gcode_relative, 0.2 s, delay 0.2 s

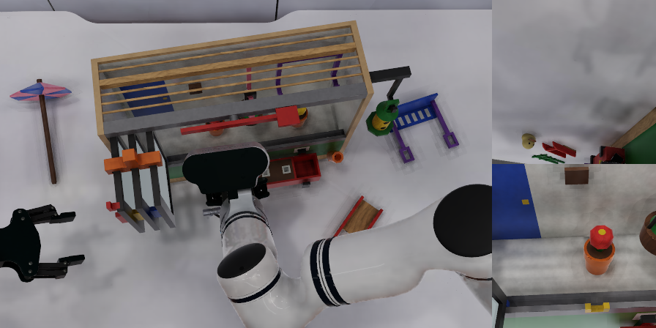R 381 22 65, 57 9 -82, 15 -99 0, 13. L 281 240 142, 21 -84 -50, 95 30 -10, 54. Camera 156 4 868, 30 0 -96, -1 -100 0

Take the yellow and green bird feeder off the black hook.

T1 G91 G1 X-1.9 Y-0.2 Z1.7 A0.0 B0.0 C0.1 S15.9
T2 G91 G1 X0.0 Y0.0 Z0.0 A0.0 B0.0 C0.0 S54.0
